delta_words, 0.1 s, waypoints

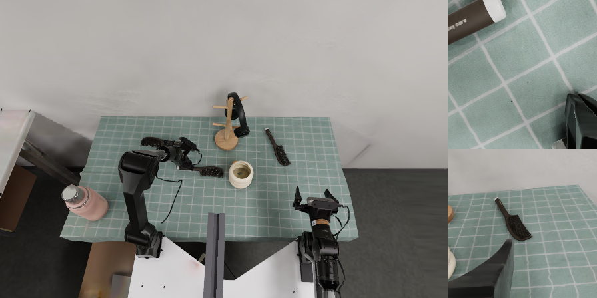R 329 889 295, 6 35 94, 100 3 -8, 100. L -173 1086 498, 9 96 25, 81 8 -58, 0. Camera 1099, 1 88 47, 100 -1 0

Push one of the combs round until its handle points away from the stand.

R right 0 L left 2 up 1 near 72 cw 1 tipleft 1
